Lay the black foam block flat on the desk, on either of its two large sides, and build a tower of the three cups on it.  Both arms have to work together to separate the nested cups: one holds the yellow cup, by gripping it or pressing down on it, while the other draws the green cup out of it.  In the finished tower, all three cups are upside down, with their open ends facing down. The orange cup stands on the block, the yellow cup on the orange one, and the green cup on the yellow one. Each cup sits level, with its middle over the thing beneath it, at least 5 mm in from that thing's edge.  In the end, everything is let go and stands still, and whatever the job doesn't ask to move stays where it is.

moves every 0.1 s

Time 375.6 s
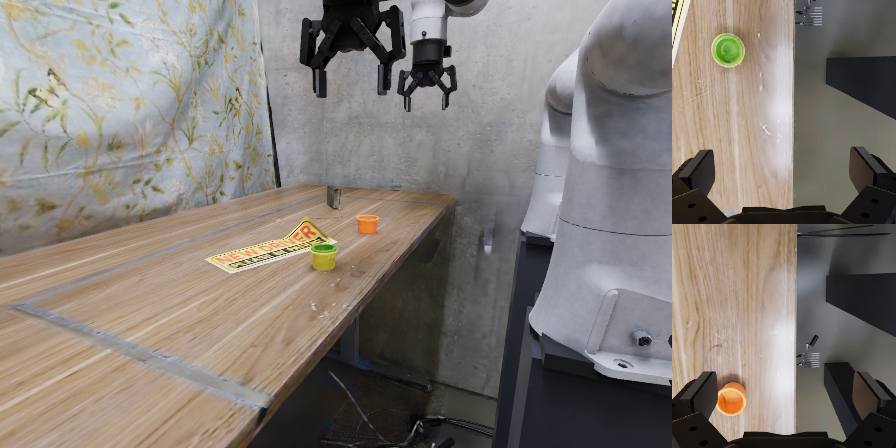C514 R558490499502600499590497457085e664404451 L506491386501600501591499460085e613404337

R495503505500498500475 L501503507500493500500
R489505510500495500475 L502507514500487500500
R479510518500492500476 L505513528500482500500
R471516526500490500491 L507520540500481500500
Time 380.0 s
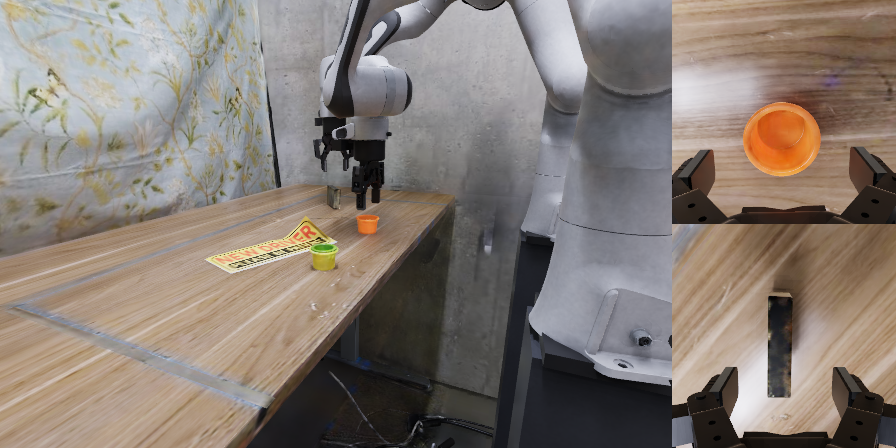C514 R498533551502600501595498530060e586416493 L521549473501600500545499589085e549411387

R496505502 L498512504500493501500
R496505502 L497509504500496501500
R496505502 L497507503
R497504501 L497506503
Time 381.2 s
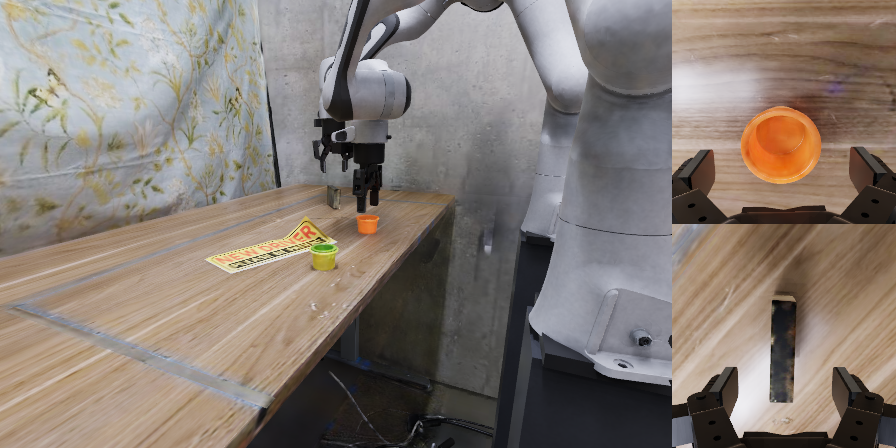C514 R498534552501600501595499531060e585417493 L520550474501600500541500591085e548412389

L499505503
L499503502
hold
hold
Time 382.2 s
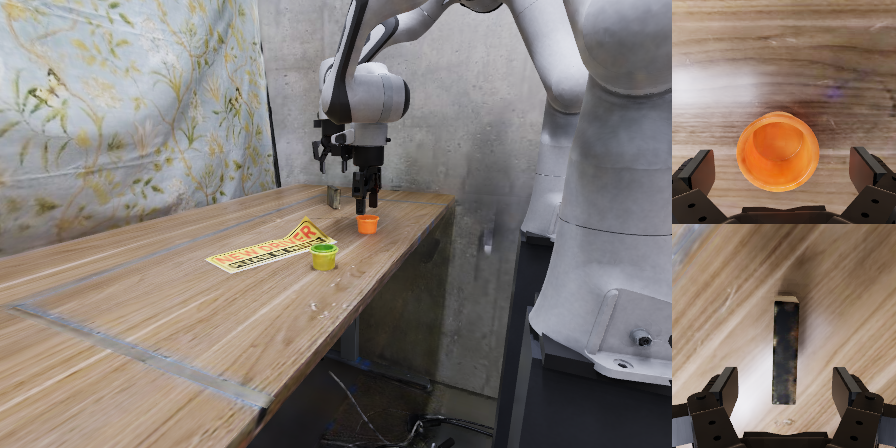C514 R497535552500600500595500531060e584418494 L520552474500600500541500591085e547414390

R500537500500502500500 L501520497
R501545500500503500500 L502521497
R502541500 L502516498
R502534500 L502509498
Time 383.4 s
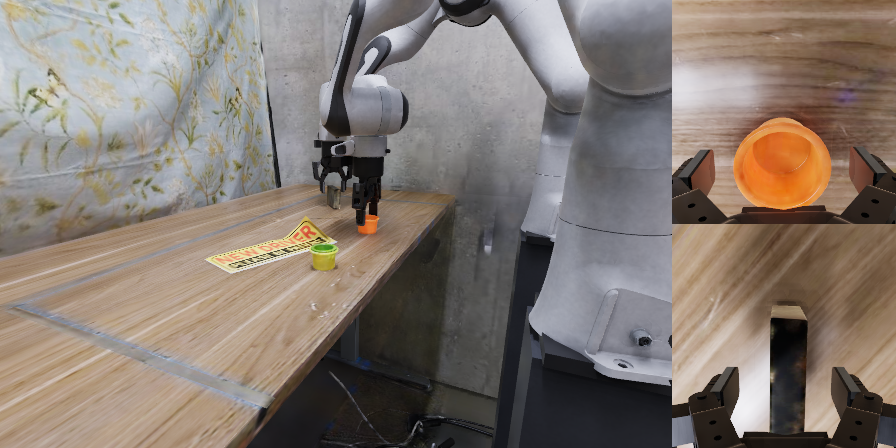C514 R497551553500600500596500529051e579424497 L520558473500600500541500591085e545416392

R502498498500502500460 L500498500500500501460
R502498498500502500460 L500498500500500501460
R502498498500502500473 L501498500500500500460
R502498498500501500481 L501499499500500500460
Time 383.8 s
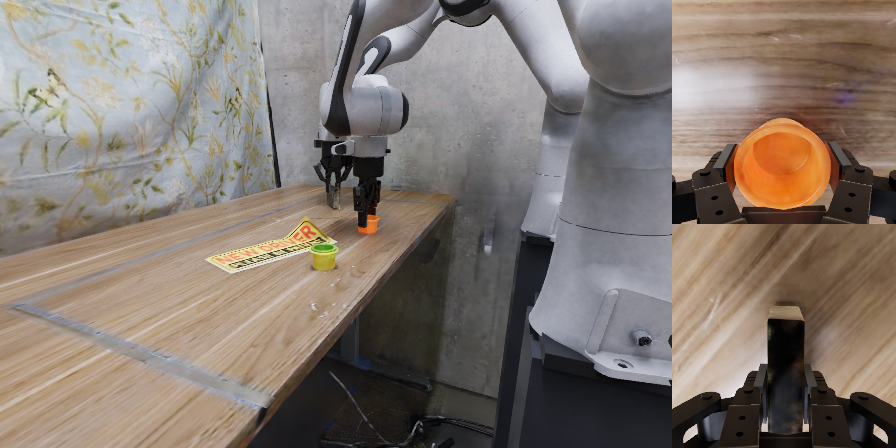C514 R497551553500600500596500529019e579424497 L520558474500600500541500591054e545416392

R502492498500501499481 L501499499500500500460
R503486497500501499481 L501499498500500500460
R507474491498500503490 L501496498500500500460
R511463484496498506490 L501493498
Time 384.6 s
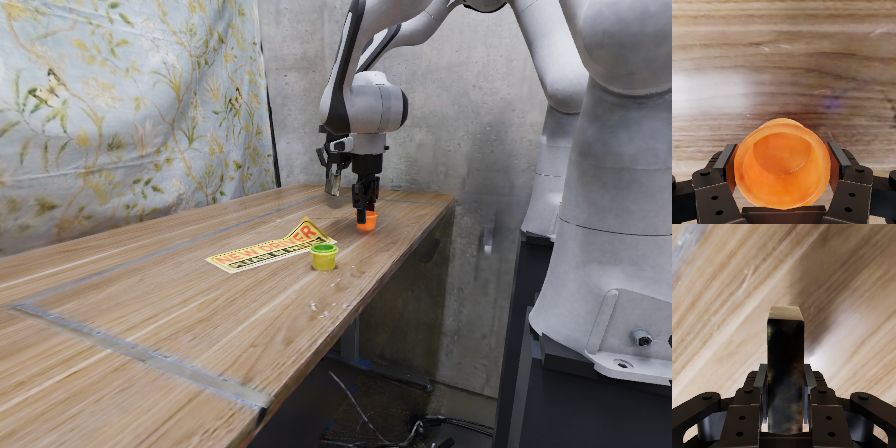C514 R497539546486599492594516530019e589415495 L519555476501600505541495591054e545415390

R535484464494492515490 L502472493515501492490
R536488461493492516490 L503470490518501490490
R532492464495492514490 L505474489516501491490
R534496462495492514490 L503474487517500491490
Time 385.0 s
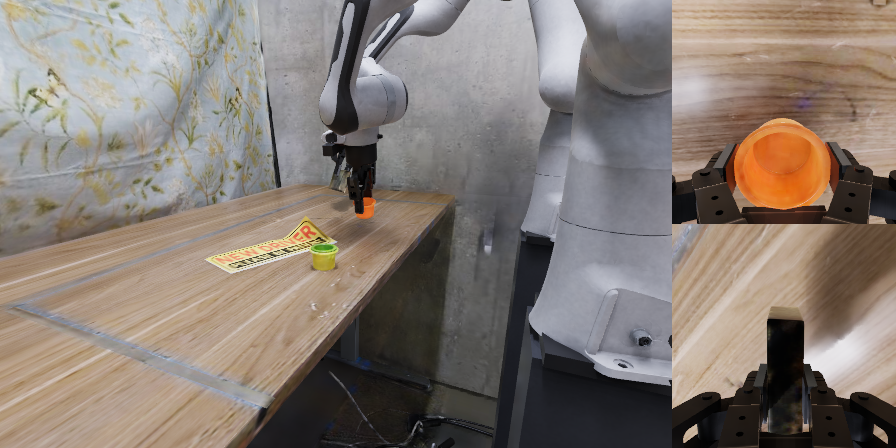C514 R504535537470594482588535534019e598408493 L518547477509597522540476589054e543412382

R535498460494492515490 L503473489518500491490
R530499465495493513490 L505477491516501492490
R532504465495492514490 L503476491517501492490
R532507464495492516490 L502476493518500491490
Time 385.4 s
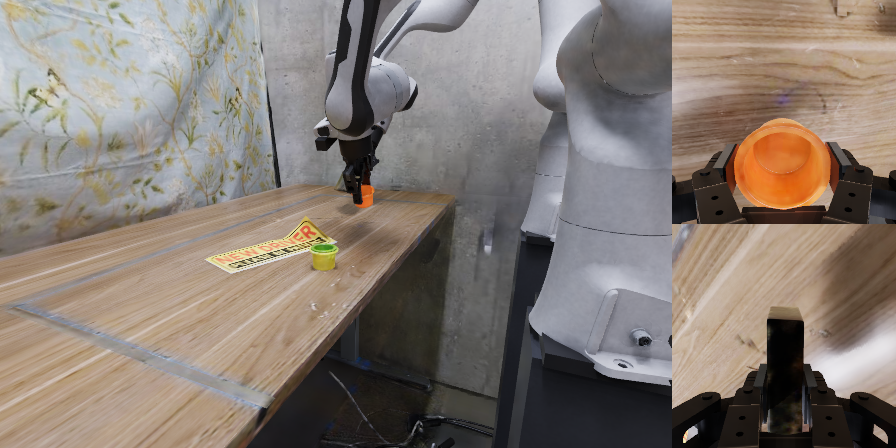C514 R510536527456586473579551535019e604405491 L517540476516591538537459583054e539411372

R528507468496492514490 L503480496517500492490
R528513466494492515490 L502480499519500491490
R527516465492491516490 L501479501521501489490
R521514470493492515490 L503481503519501489490
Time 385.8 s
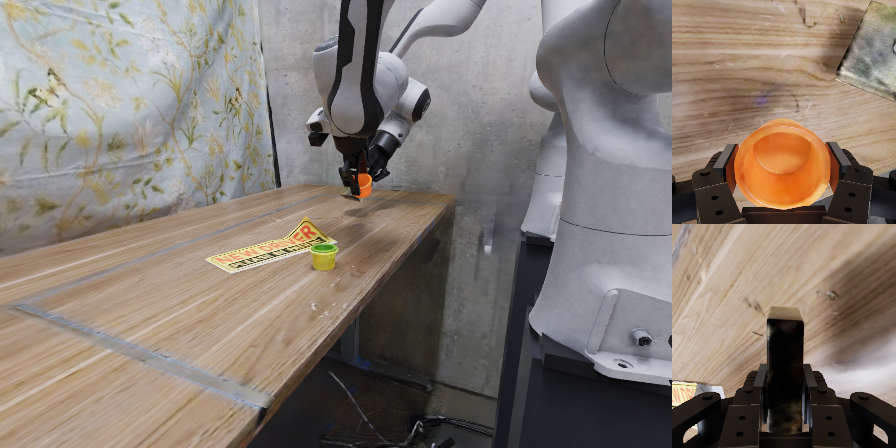C514 R517540518445576464567565536019e606405491 L515533475521583551535445576054e533413360

R520522473492491517490 L501477505523501488490
R515529476491491519490 L500472506526500487490
R510533480491491519490 L500467508529500485490
R508537487491492518490 L499463508531500484490
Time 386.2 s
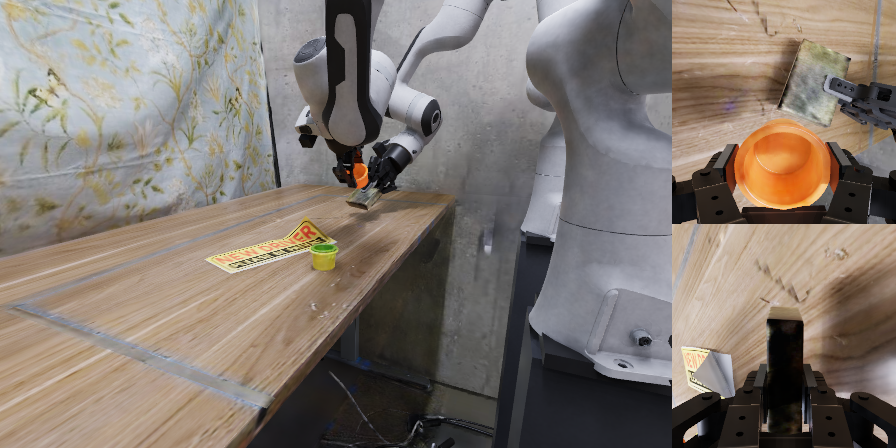C514 R522547511436562454552578535019e606407498 L513527476529570566529428564054e522422346

R504531493493495512490 L498461509533500484490
R499523498496497508490 L497459511534500484490
R495513501498498504490 L500466510526500487490
R493504500500498503490 L500465511525500488490
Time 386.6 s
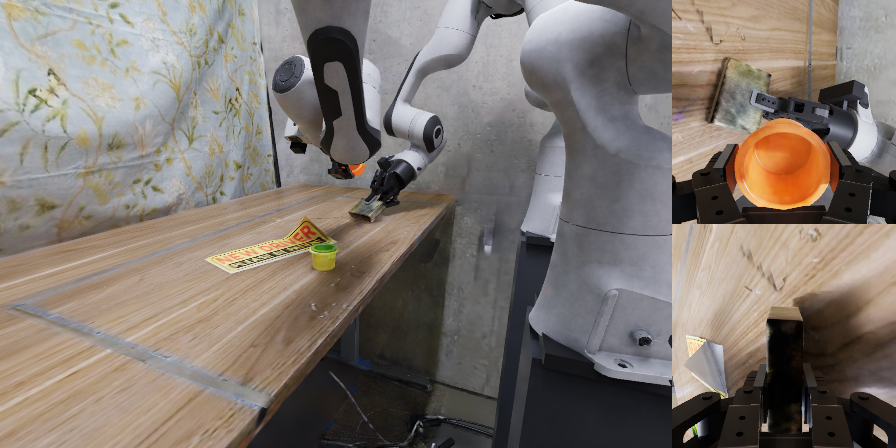C514 R524554511434556450546583532019e603413507 L511521477535548580519412544054e512440330

R494499499500498503490 L498466511523500490490
R496498498 L497466511522501491490
R498499497 L497471508517501493490
R499500496 L497473507517501493490
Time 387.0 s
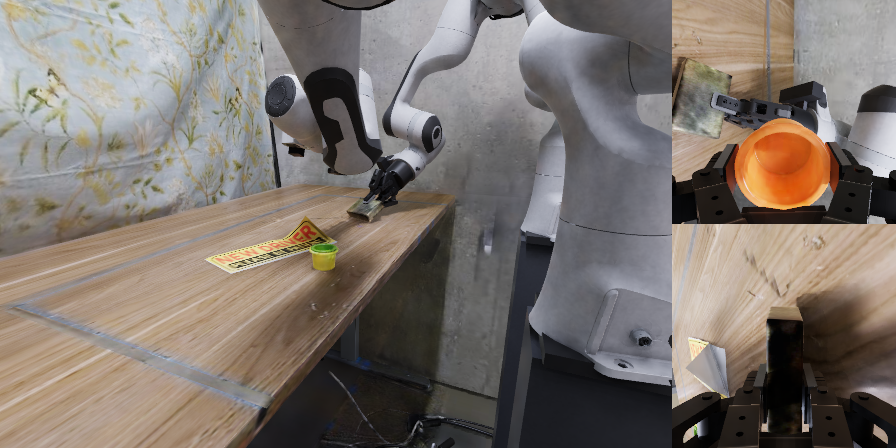C514 R523554511433555450545583532019e603414508 L510516480538533586512406531054e508454324

R499500496 L497474506517500493490
R499500496 L498475506517501494490
R499500496 L497475506517500493490
R499500496 L497477505516500494490
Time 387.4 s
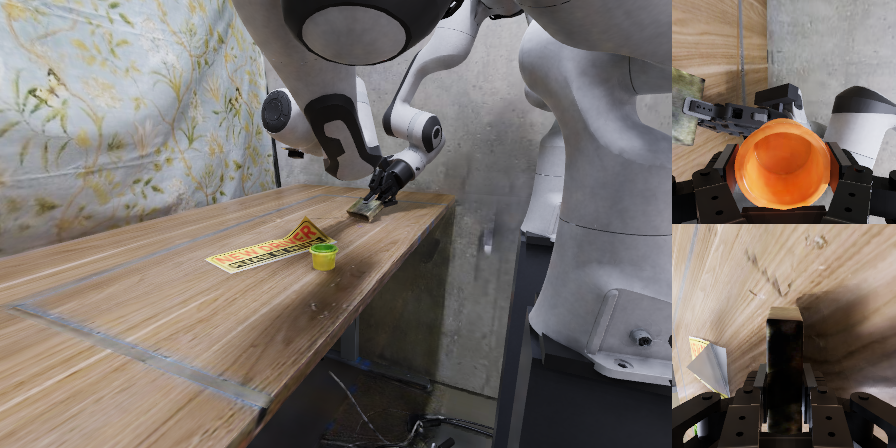C514 R523553511433555450544584532019e603414508 L510513482540522589508403521054e507463322

R499501497 L498479506519500492490
R500501498 L499481506523500491490
R500502499 L499484504520500492490
R500502499 L497485502516499494490e502539491
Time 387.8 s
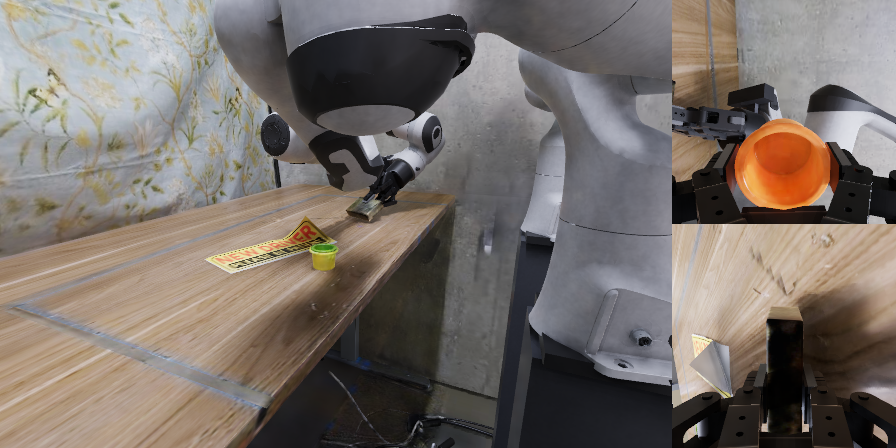C514 R522553511433554449543584533019e603414508 L510512484542509591503400508054e506475321

R500502499 L496485500511499496490e503523493
R500503499 L496484498508499498490
R500503499 L496485496506500499490
R500502500 L496485495505500499490
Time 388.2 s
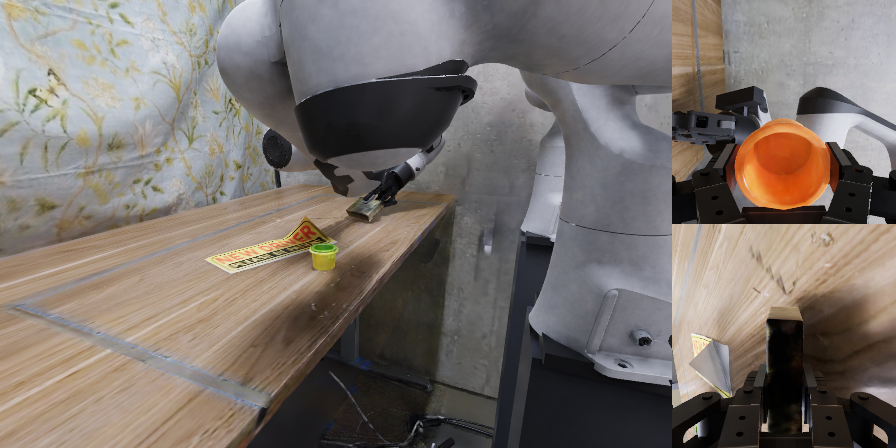C514 R523553510433554449543584533019e603414508 L510511485541504591500400504054e506480321

L496485495505500499490
L496486496505499500490
L496486496505499500490
L496486496505499500490
L496486496505499499490
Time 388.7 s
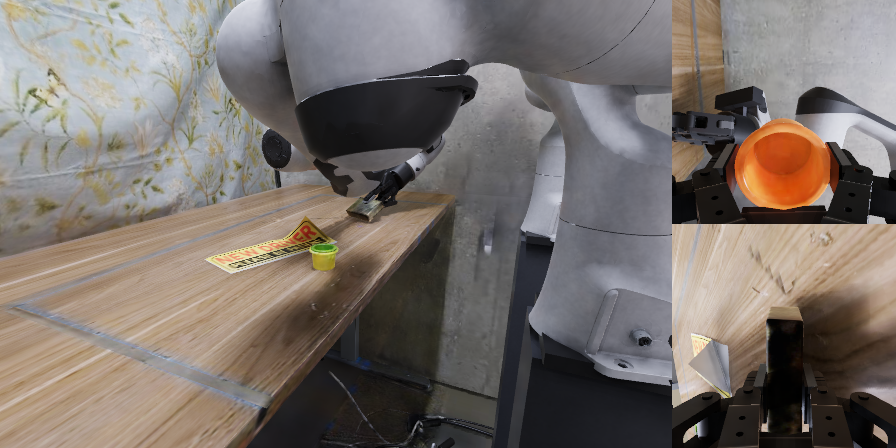C514 R523553510433554449543584533019e603414508 L510511485541504591500400504054e506480320

L496486496505499499490
L496486496505499499490
L496486496505499499490
L497486496505499499490
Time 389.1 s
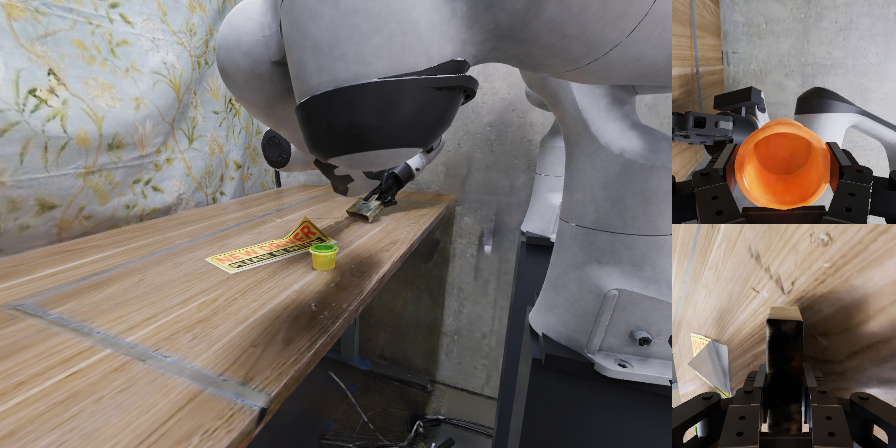C514 R522554510433554449543584533019e602414508 L510511485541503591500400503054e506480320

L497487496504500499490
L498489497503500500490
L500492498
L501494499
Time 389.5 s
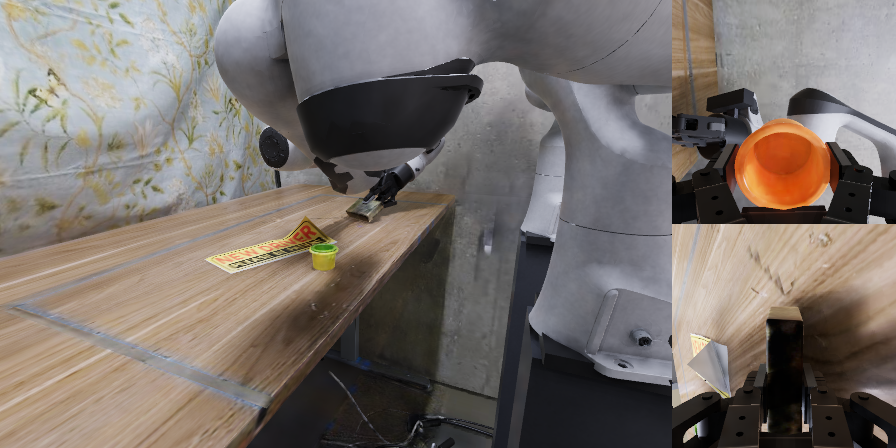C514 R522554511433554449543584533019e602414508 L509509484541502591500400502054e506480319

L501495500
L501495500
L501495500
L501495500
L501495500
L501495499
L501497499
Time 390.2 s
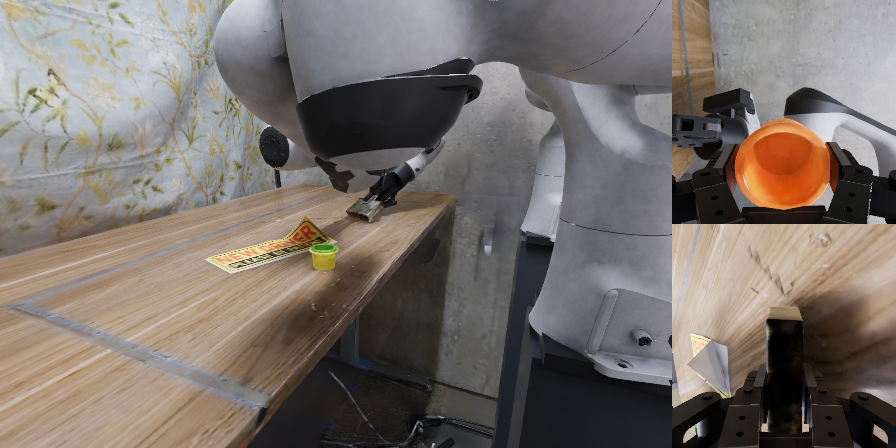C514 R522554511433554449543584533019e602414508 L509508484541501591500400501054e506480319

R501500500500500499529 L501498499
R501500500500500499529
R501500500500500499529
R501500500500500499520
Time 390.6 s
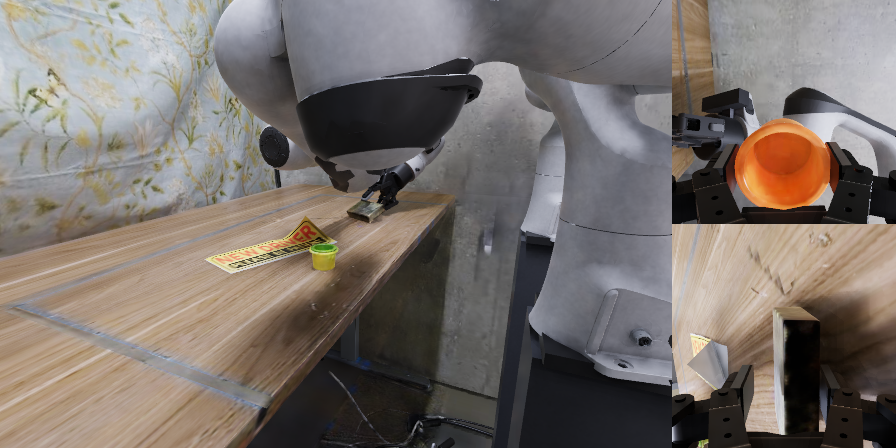C514 R522554511433554449543584533044e602414508 L509508484541500591500400500054e506480319

R504499502500500499507
R507498505
R513497509
R518495512
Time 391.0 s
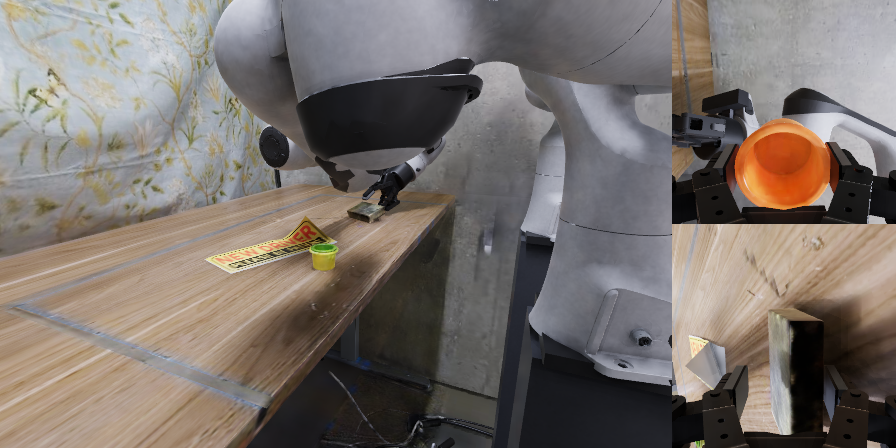C514 R524554512433555450544584533048e603414508 L509508484541500591500400500054e506480319

R523492514
R527490517
R523486513500500500534
R518483508500500500534
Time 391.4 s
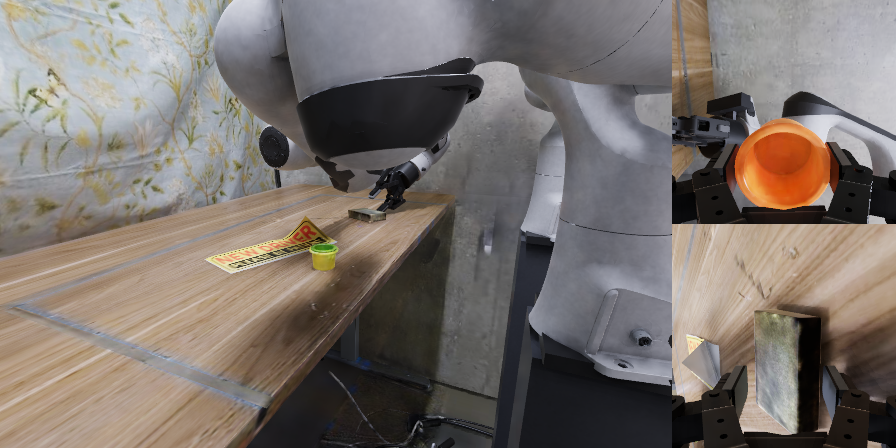C514 R529554517433554450543584533055e605414509 L509508484541500591500400500054e506480319

R515473503494500496534
R515465499488499492521
R514458499482500487508
R511455501480501484500
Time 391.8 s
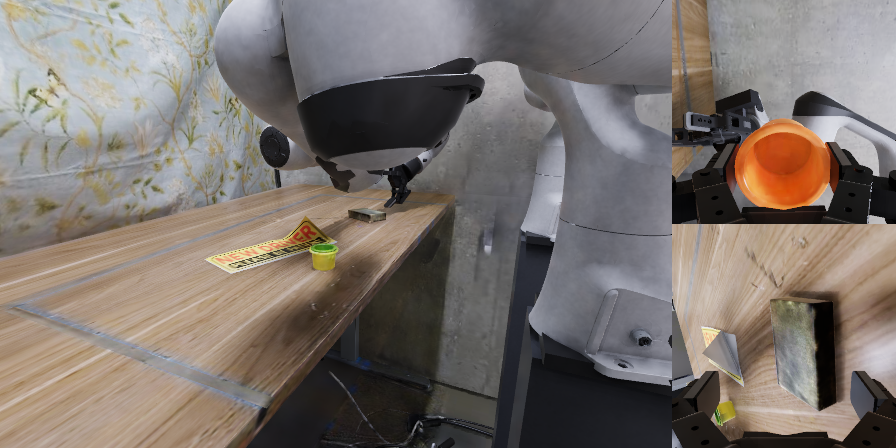C514 R531547518437552443549584523082e607411506 L510508484541500591500400500054e506480319

R507454501478502483500
R504456499477502482500
R501459495477501482500
R500462493477501482500
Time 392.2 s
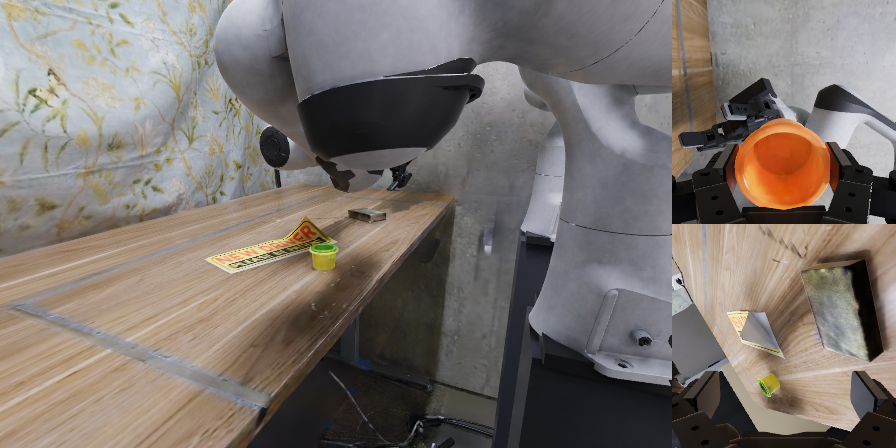C514 R531534517444547432562578503082e610408503 L510508484541500591500400500054e506480319

R497464491477501482500
R495466489477501481500
R493467487477500481500
R491469485477500481500
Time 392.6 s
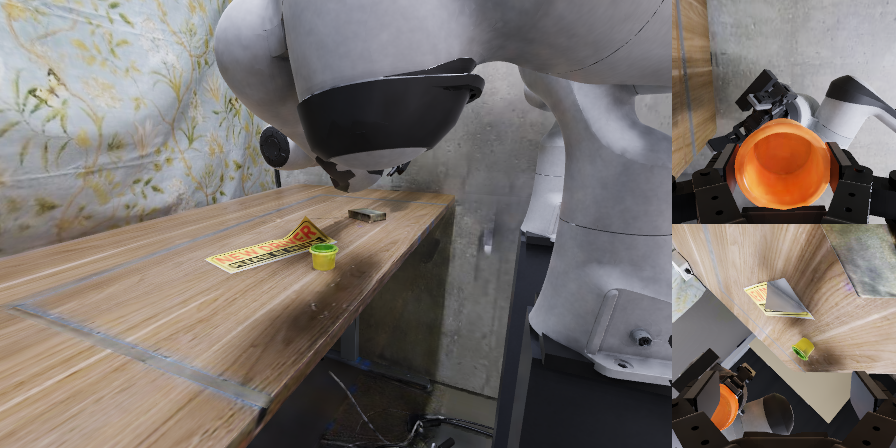C514 R528523514450538422574566484082e610408503 L510508484541500591500400500054e506480319

R488473482477499481500
R486477480477499481500
R484481478476499481500
R482483477476499481500
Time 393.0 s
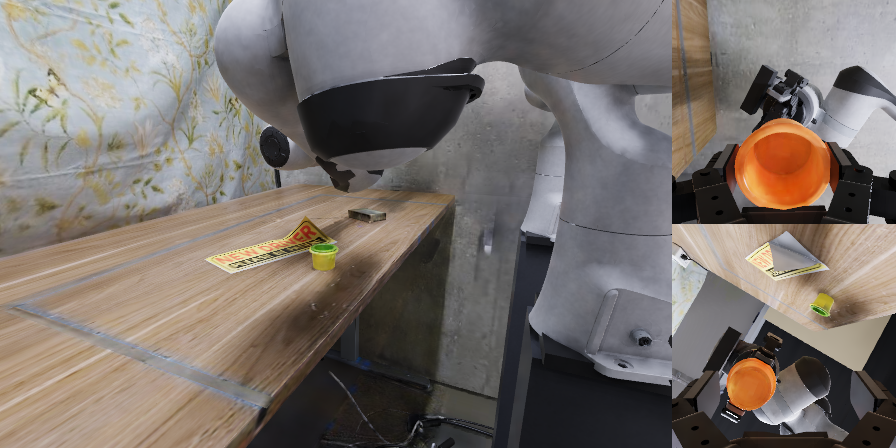C514 R524515508455527415584547471082e608409503 L510508484541500591500400500054e506480319

R480485476475500481500
R478485475475501482500
R477487474475501482500
R478488473475501483500
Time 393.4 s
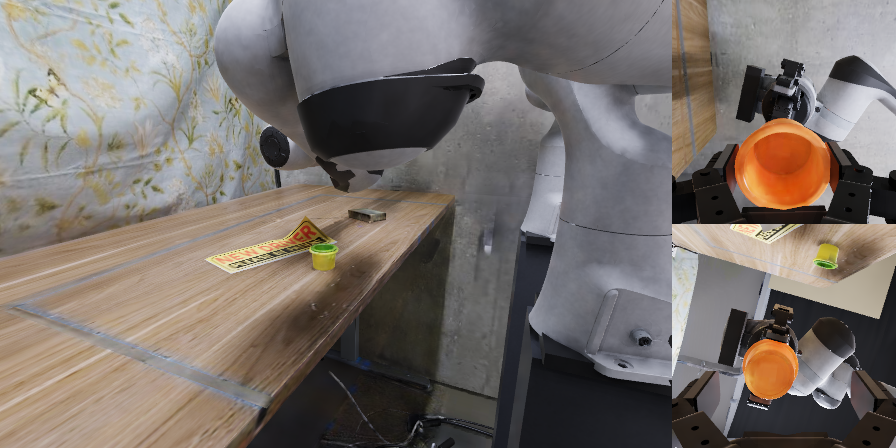C514 R519510500459514410590523463082e605412506 L510508484541500591500400500054e506480319

R484492481482501487500
R486494483484501489500
R487495485487501490500
R487493486487501491500
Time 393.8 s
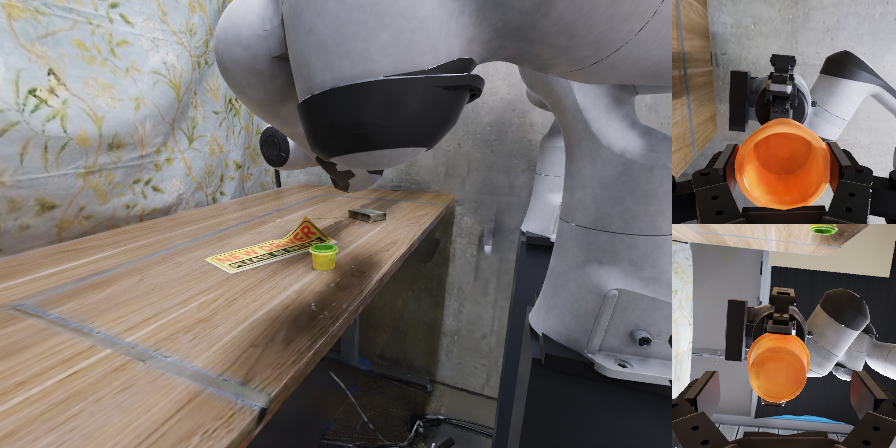C514 R515509494459505409591508460082e602414507 L510508484541500591500400500054e506480319

R489494487490500492500
R490495488493500495500
R492496489495500496500
R492496490497500497500
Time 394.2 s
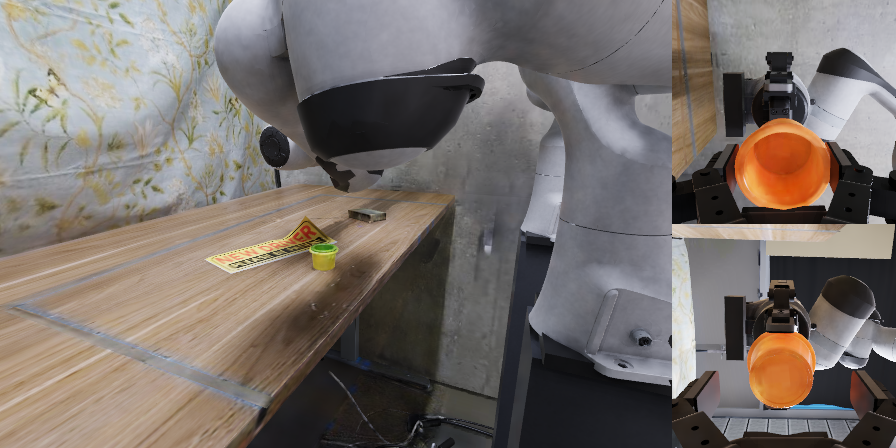C514 R513508491460501409591502460082e601415508 L509508484541500591500400500054e506480319

R493497490497501498500
R494497492498501498500
R495498492498501498500
R496499492498501498500
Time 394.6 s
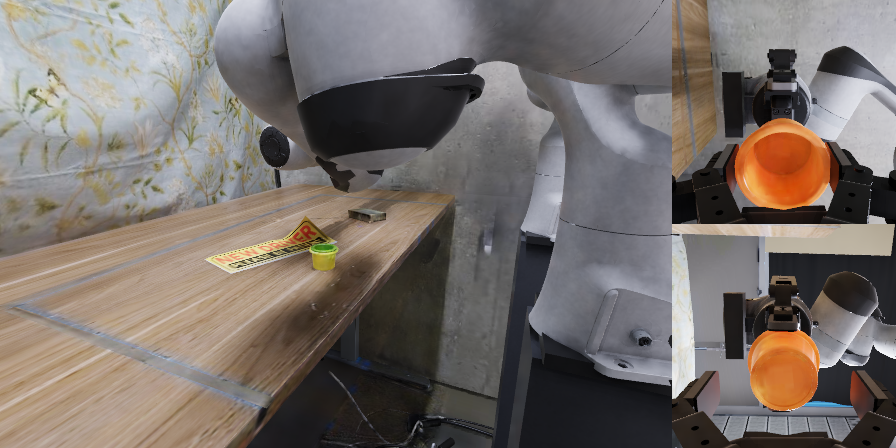C514 R512508489460500408592502460082e600415507 L509508484541500591500400500054e506480319

R496500493499501497500
R497500494499501497500
R498500495499501497500
R498500496499501497500
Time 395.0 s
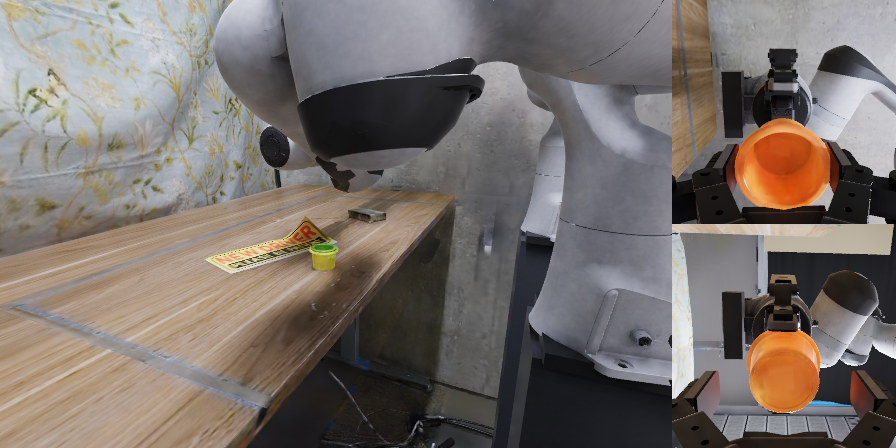C514 R512507489460500408592502460082e600415507 L509508484541500591500400500054e506480319

R498501497499502497500
R498501497499502497500
R498501497499502497500
R499501497499501497500
R499501497499501497500
R499501497
R499501497
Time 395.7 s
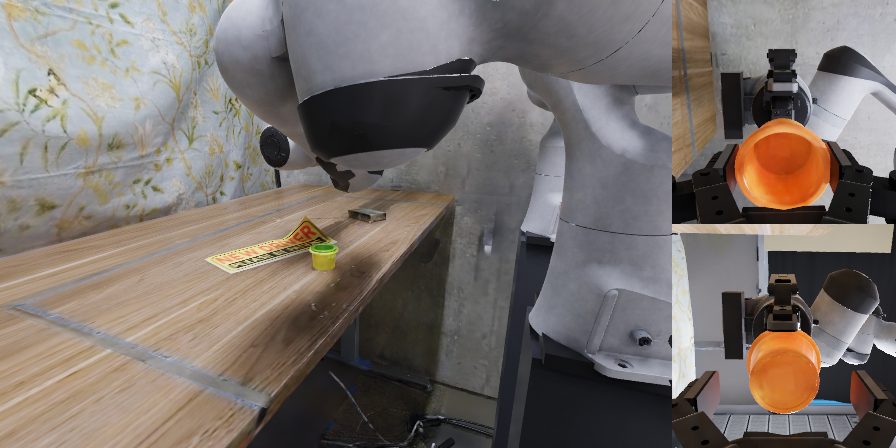C514 R512508488460499408592501460082e600415507 L509508484541500591500400500054e506480319

R498501498
R499501498
hold
hold
hold
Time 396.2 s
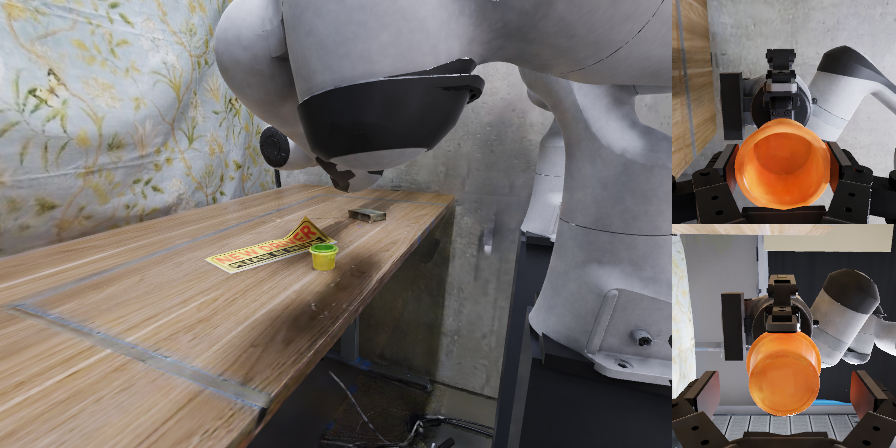C514 R511508488460499408592500460082e600415507 L509508484541500591500400500054e506480319

R499500500500501499460
R500500500500501499460
R500499500500501500460
R500499500500501500460
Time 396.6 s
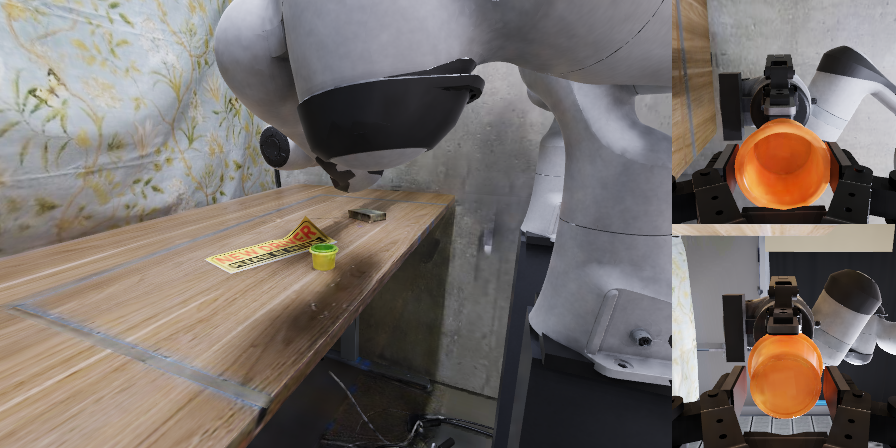C514 R511508488459500409591500459046e600415507 L509508484541500591500400500054e506480319

R501499500500501500460 Le499492502
R501499500500500500460 Le499492502
R501499500500500500460 L500500500500500500531
R501499500500500500460 L500500500499501500531
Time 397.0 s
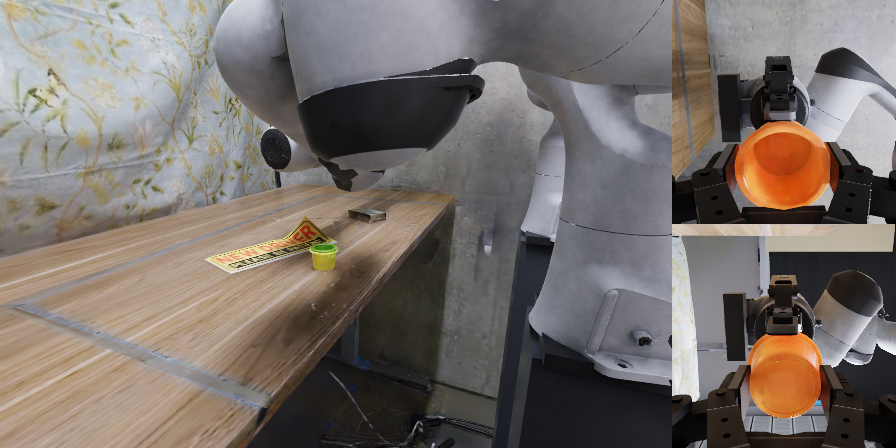C514 R511508488459500409591500459043e600415507 L509508484540499592500400499058e506480319

L500500500499501500531
L500500500499501500523
R502499504 L498501495499501500510e500480500
R503498507 L496502489e502476496
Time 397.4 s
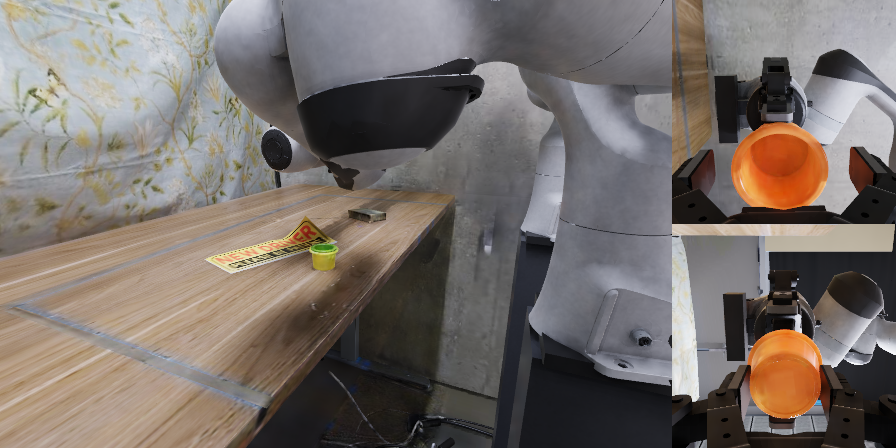C514 R511508488459500409591500459043e600415507 L509507484539498592498400498085e507479319

R506499513506501497490 L491505475493501504500
R509500519511500495490 L486508461487502507500
R510499518512500495490 L486509458485503507500
R513500519517498493490 L488512451480503508500
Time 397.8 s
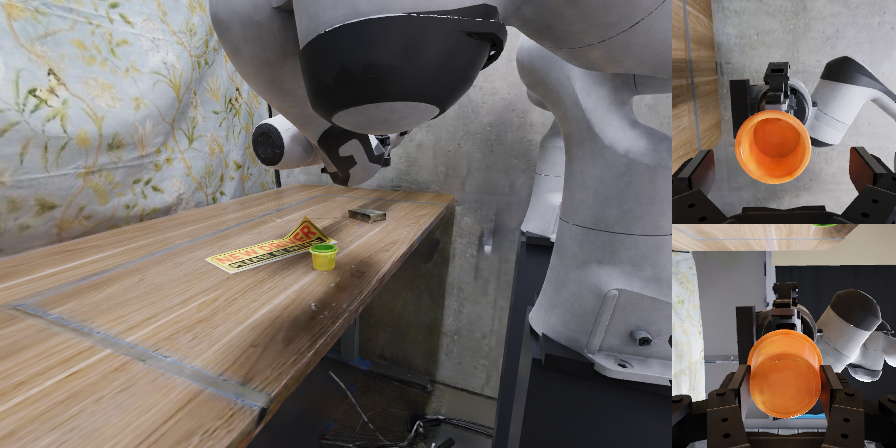C514 R512509492457507410590499457043e602413506 L505508477538503593503400502085e509471315

R515501519520498491490 L491516448475503509500
R514502516519498491490 L495516455476503508500
R515505515520498491490 L497520453474504509500
R516509513522497490490 L497523451472504510500
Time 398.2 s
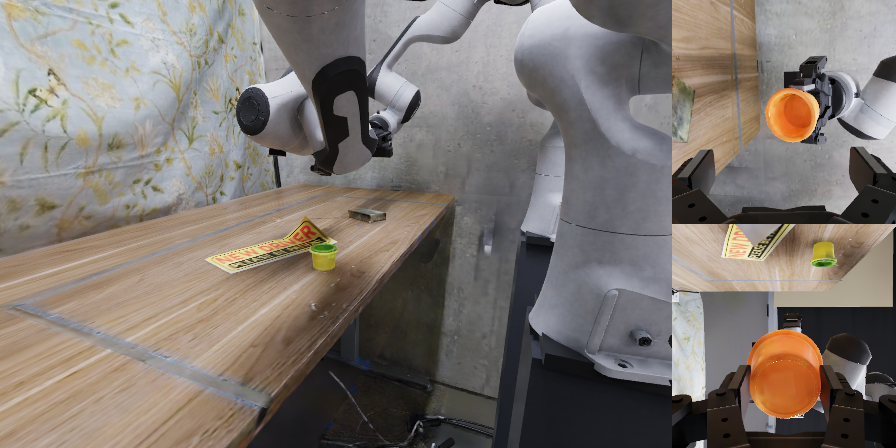C514 R513511498458525413590500457043e605409501 L501510466537521591510402518085e516453311

R515511510519497491490 L498523456475503509500
R514513509520497491490 L497525452473503509500
R513515509521498490490 L497528449472503510500
R513514507519498491490 L498526454475503508500
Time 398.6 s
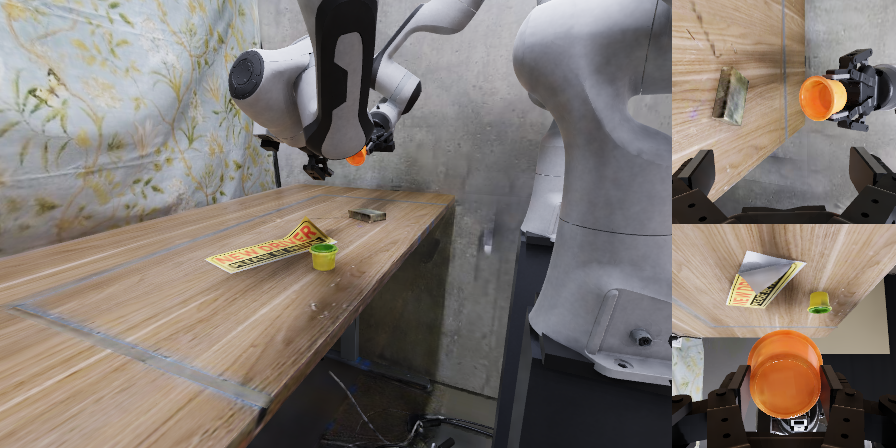C514 R515515502462544419590500457043e607406496 L499515456535540585517408536085e524436312

R513515507520498490490 L497528451474502509500
R513516507521498490490 L497530449472502509500e544435532
R512514506519498491490 L498527454475502508500e540443532
R512515505520498491490 L498530452473502509500
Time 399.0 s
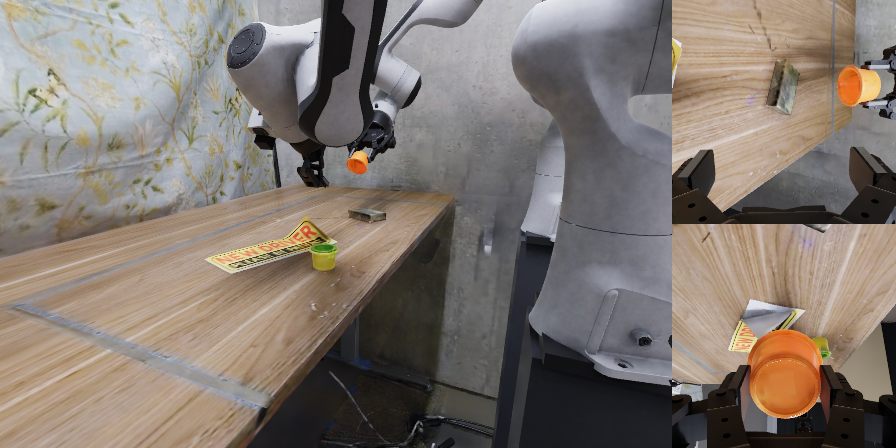C514 R516521504466561428590500457043e607404491 L498520445531556577524417551085e532423316

R512517505521497490490 L497533449471502509500
R511515504519497491490 L498530455473502508500
R510516503520498490490 L497532452472501509500
R509517503521498490490 L497534451471501509500
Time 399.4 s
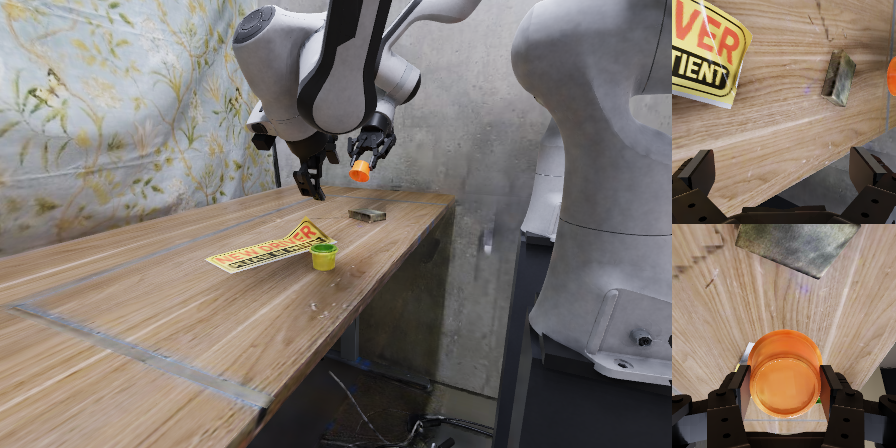C514 R518527506472576441590500457043e608403487 L497527436526571565530430565085e540413324

R509515503518498491490 L497531455474501508500
R508515502519498491490 L496534454473500509500
R508516503520498491490 L494537454472500510500
R508514503519498492490 L493534459475499510500
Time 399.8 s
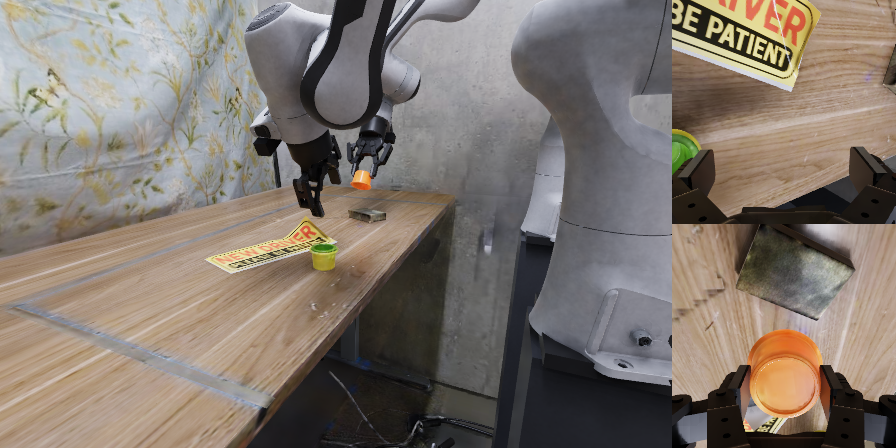C514 R519533508479587455590499457043e607402485 L497536426521584550535446576085e545407334

R507514501519498492490 L492536462474500510500
R507513501518498492490 L492535466475500510500
R506512502517498492490 L491532469476500510500
R505508501513498494490 L491522476481499509500
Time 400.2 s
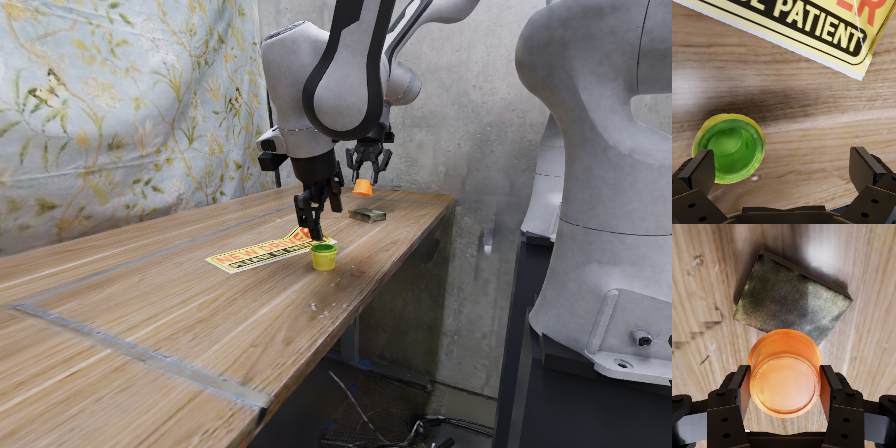C514 R519538508487595470590499457043e606402483 L497547418516593533539463585085e545405345

R504507501513498494490 L491517481482499509500
R504507503513498494490 L491513483483499509500
R504508503514498494490 L490511484483499509500
R503508502512498495490 L490508486485499508500
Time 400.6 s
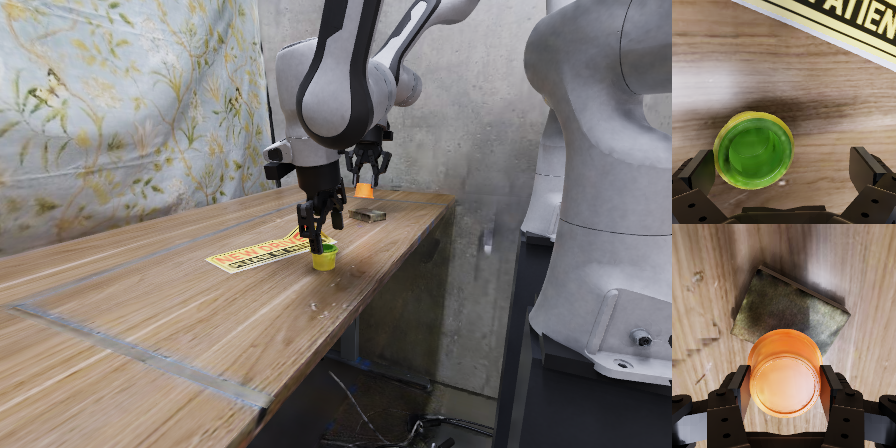C514 R520540508492598482591499457043e605402481 L497553416511597521540476588085e543405352

R503507502511498496490 L490504488486499508500
R503509504512498495490 L489502489485499509500
R503510505515498493490 L489501490483499510500
R502510504514498494490 L487498493484498510500
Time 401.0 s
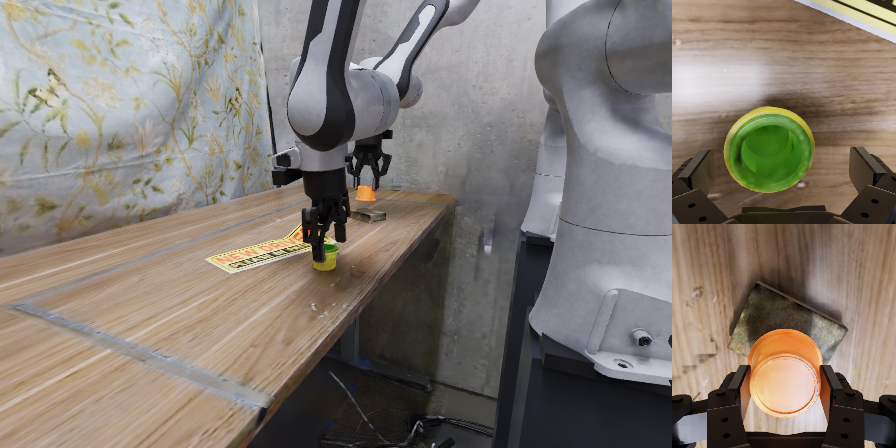C514 R521541508497600493591500458043e604402480 L499558413507599509542489590085e543406358

R500509502510498496490 L485493496488498509500
R499508502505498498490 L483489496492498507500
R500506505503498499490 L482487493494499506500
R501505507502499499490 L482487491495499505500
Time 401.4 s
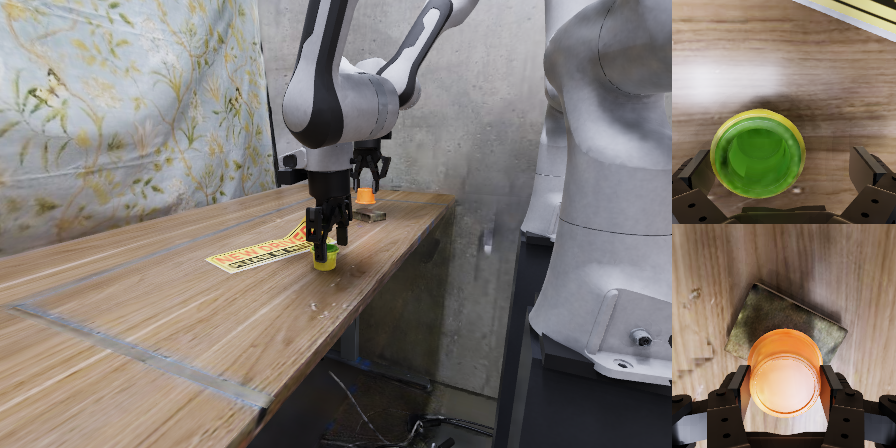C514 R521543507499600498591500458043e603403480 L499559415504600504542494591085e543406361

R500504507502499499490 L483487490495499505500
R500504505502498499490 L484487491495499504500
R499504504502498499490 L484487492495499504500
R499503504502498499490 L484488492495499504500
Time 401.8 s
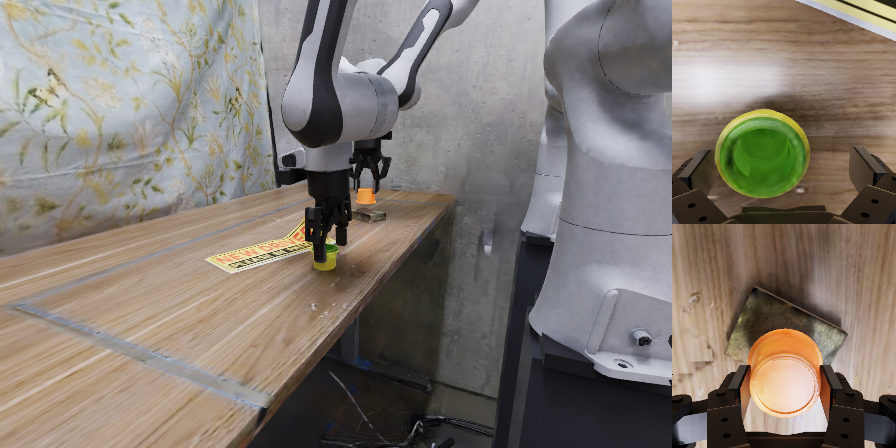C514 R521543508499600498591500457043e603403480 L499559414504600504542495591085e543406361

R499503504502498499490 L484487493495499505500
R499503504502498499490 L484488493496499505500
R499503504502498499490 L484488493496499505500
R499503504502498499490 L484488493496498505500
R499503504 L484488493496498505500
